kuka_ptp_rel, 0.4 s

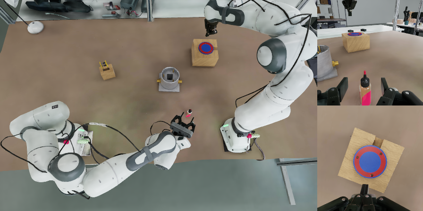R joints 8 11 6 -110 0 122 86, 581 -371 247, 0 1 -100, -94 -34 0, 0. L joints 24 -73 -114 -105 31 155 -119, 58 -208 142, 82 -50 -27, -52 -85 1, 62. Camera -260 -12 1160, 36 -2 -93, -4 -100 1

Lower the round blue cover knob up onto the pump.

R: PTP_REL {A1 2.37, A2 4.87, A3 -0.37, A4 0.53, A5 -0.64, A6 4.39, A7 12.36}
R: GRIP(0.2)
L: PTP_REL {A1 -0.13, A2 0.02, A3 0.05, A4 -0.08, A5 -0.17, A6 -0.09, A7 0.01}
L: GRIP(61.6)
